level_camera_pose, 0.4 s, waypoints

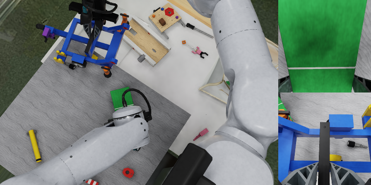R -141 940 399, -15 87 -48, -95 0 30, 12. L -40 1064 171, -6 97 25, -97 1 -26, 64. Camera 1240, 0 97 23, 100 0 0
R465735350485587452405500530012 L490766293494597525403501474064

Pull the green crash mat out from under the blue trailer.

R465735350485587452405500530000 L497765286506597525403500523023
